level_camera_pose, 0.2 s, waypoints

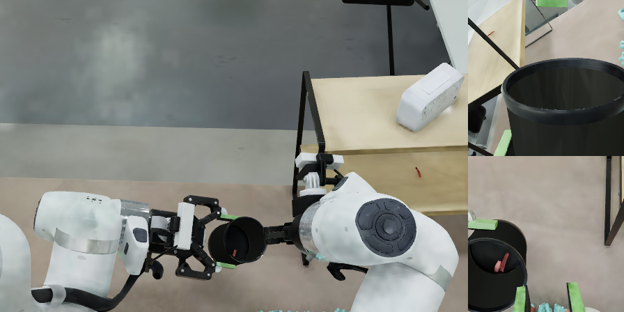R 91 820 627, -25 78 57, 96 14 22, 32. L 3 893 661, 93 35 9, -9 47 -88, 80. Camera 1075, 0 71 70, 100 0 0
R523705407475578557596514522032 L501723415593535509491547412080

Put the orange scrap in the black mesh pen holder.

R515704405470580551594517528000 L501723415593535509491547412040
